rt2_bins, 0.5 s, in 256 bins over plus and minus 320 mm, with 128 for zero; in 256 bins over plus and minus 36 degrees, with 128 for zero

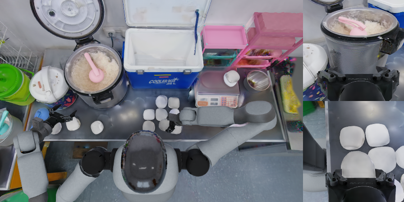R 246 -129 75, 5 33 -94, 99 -11 1, 82. L 303 472 286, 77 -29 -57, -37 -93 -2, 102. Camera -12 -14 1308, 33 -1 -94, 1 -100 1

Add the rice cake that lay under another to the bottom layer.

0 128 134 124 128 128 128 75 128 128 128 128 128 128 0
